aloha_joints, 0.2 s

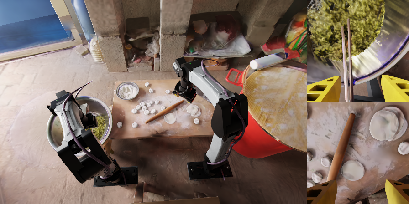R joints 18 103 92 -74 5 56, 337 -135 155, 10 -6 -99, -63 -78 -2, 53. L joints 32 81 64 -71 3 18, 208 349 133, 7 -2 -100, 25 -97 4, 46. Camera -130 49 852, 54 -3 -84, -7 -100 -1
[0.558, 1.413, 1.125, -1.239, 0.054, 0.306, 0.48, 0.312, 1.798, 1.606, -1.300, 0.082, 0.985, 0.56]

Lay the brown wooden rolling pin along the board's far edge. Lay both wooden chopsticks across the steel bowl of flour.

[0.612, 1.480, 1.065, -1.164, 0.009, 0.332, 0.41, 0.365, 1.981, 1.725, -1.292, 0.030, 1.331, 0.47]
